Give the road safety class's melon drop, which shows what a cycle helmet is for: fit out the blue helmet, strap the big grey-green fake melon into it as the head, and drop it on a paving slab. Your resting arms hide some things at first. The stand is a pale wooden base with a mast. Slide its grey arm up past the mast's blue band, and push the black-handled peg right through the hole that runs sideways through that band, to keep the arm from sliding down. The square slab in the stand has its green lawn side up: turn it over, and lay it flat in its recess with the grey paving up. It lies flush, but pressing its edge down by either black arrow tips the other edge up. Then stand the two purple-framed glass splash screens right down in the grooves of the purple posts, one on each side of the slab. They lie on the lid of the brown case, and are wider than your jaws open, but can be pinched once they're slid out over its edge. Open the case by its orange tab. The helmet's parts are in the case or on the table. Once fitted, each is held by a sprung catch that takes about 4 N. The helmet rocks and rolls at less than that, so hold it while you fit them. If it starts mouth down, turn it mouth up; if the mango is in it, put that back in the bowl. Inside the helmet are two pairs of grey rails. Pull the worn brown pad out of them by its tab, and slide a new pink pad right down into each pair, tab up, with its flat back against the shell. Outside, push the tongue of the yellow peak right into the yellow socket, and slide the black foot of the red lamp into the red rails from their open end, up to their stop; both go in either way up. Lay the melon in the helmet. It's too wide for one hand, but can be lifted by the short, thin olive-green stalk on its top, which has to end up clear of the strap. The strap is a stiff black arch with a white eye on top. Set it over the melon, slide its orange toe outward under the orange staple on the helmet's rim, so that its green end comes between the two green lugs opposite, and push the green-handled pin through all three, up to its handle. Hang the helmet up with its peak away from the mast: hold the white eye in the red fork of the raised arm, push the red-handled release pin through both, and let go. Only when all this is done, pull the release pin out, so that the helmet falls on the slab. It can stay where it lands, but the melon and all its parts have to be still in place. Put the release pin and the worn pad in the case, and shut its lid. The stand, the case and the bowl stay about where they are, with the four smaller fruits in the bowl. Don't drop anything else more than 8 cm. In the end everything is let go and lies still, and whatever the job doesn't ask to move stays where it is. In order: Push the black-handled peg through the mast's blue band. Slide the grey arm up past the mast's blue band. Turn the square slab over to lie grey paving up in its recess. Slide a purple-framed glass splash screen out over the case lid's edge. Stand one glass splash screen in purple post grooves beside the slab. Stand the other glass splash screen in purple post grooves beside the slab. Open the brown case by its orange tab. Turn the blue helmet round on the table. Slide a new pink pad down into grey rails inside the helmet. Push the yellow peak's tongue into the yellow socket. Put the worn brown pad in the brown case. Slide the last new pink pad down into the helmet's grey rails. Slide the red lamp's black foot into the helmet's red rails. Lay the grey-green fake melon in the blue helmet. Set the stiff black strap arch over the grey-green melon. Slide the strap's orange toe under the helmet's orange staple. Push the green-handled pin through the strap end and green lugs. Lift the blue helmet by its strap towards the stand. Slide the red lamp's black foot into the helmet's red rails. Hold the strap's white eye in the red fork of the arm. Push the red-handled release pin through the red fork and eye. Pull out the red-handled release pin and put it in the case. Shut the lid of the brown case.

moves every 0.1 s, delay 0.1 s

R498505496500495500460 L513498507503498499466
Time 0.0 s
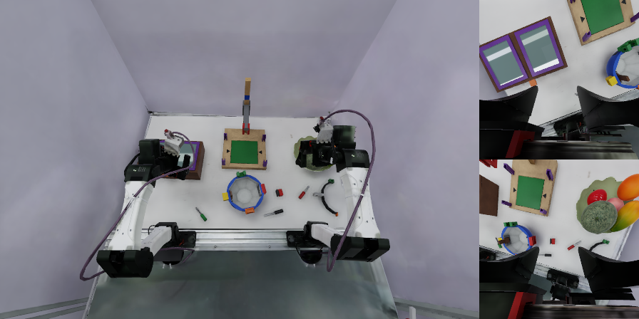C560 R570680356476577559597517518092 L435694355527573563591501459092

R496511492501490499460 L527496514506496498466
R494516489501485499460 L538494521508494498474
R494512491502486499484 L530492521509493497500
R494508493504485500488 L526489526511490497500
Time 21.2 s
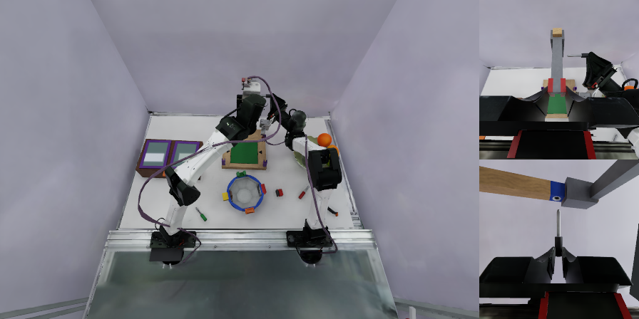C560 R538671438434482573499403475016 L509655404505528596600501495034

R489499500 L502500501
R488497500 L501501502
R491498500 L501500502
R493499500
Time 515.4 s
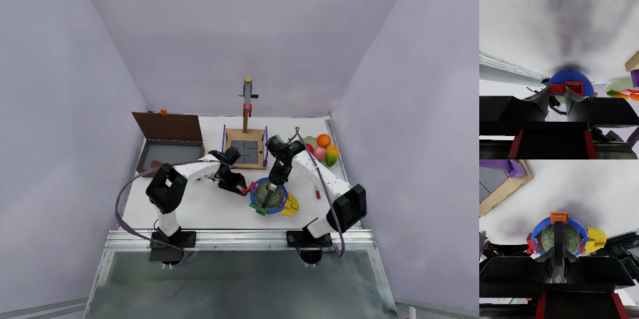C560 R540710344503599513588503452018 L507727338539589477548501588033

L502499502
R501500498 L502499502
L502499501
L502499501
hold
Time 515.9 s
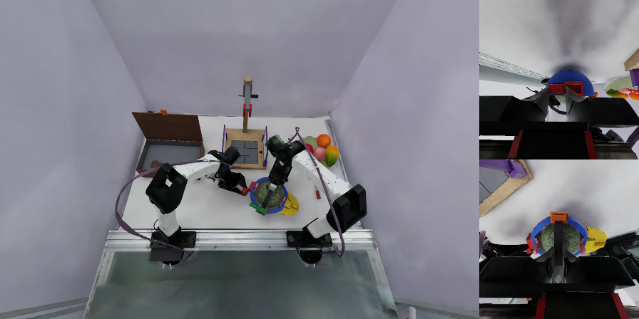C560 R540710344503599513588503452018 L507727338540589477548501588033

hold
hold
L501500500
L502501500501500499490
L501503500
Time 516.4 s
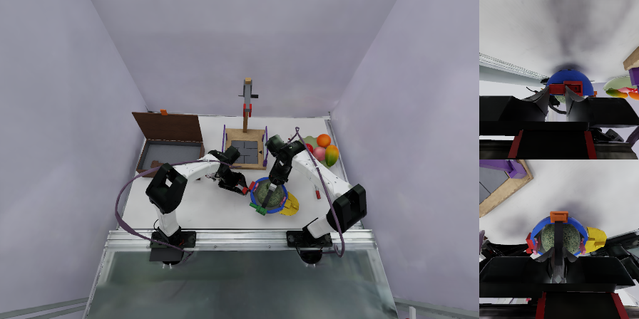C560 R540710344503599513588503452018 L507727339541589478548499588033

L500505498499501500490
L500504499
L500504500
L499503500
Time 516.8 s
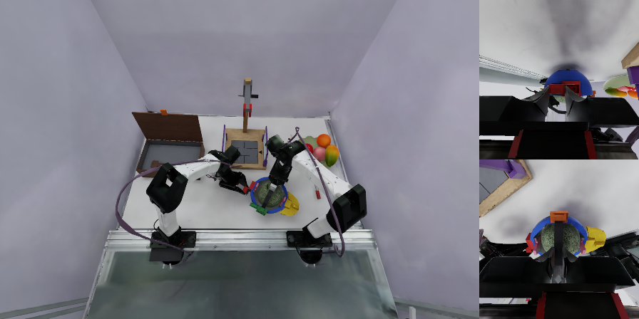C560 R540710344504599513588503452018 L509727340542588480548497588033

L497503498
L496503495497501502490
L495503494497501502490
L494503492497501503490
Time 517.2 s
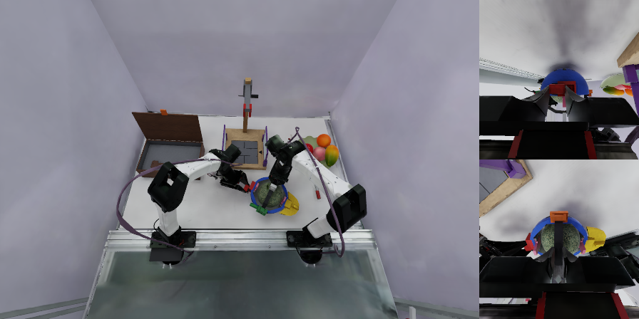C560 R540710344504599513588503452018 L509727342543588480547496588033

L494503492497501503490
L494503492497501503490
L494503492497501503490
L494503492497501503490
L494503492497501503490
L495503493498501502490
L495503494
